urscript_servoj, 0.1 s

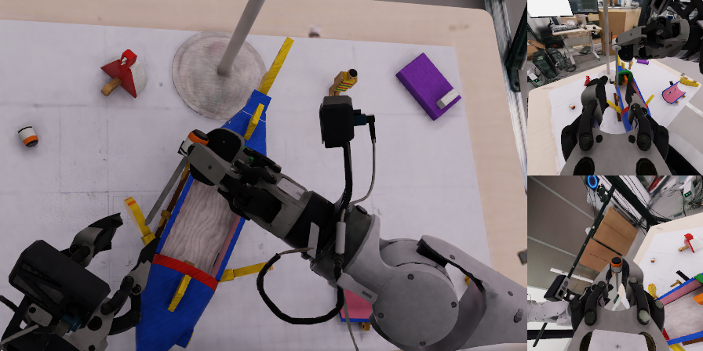R joints -79 -60 34 -107 -20 0 -4, 329 91 288, 59 81 -5, 47 -40 -78, 18. L joints 124 -42 -65 -114 69 3 30, 253 153 251, 80 -59 -11, -59 -81 5, 29. Camera 147 199 852, 26 -28 -92, -8 -96 27
servoj([-1.3828, -1.0431, 0.5930, -1.8752, -0.3540, -0.0046, -0.0699]) # right
rq_move(217) # right
servoj([2.1639, -0.7351, -1.1405, -1.9871, 1.1993, 0.0581, 0.5323]) # left
rq_move(194) # left

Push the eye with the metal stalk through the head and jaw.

servoj([-1.3811, -1.0460, 0.5928, -1.8716, -0.3539, -0.0061, -0.0683]) # right
rq_move(255) # right
servoj([2.1471, -0.7442, -1.1351, -1.9826, 1.2019, 0.0553, 0.5196]) # left
rq_move(195) # left
